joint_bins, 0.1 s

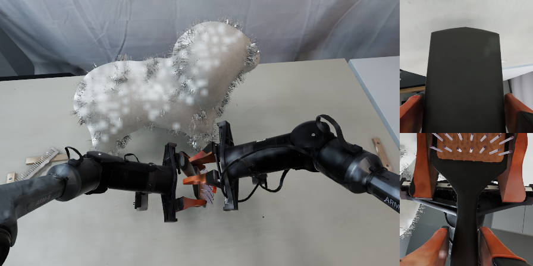R joints 20 81 -45 73 52 64, 244 -40 205, 17 83 -53, -98 10 -15, 23. L joints -24 110 -54 -93 49 -38, 256 -53 112, -1 -86 -50, 98 -10 15, 68. Camera 1 0 701, 55 -11 -83, -14 -99 3

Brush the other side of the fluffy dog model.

129 128 129 128 128 128 140 128 128 128 128 128 127 71
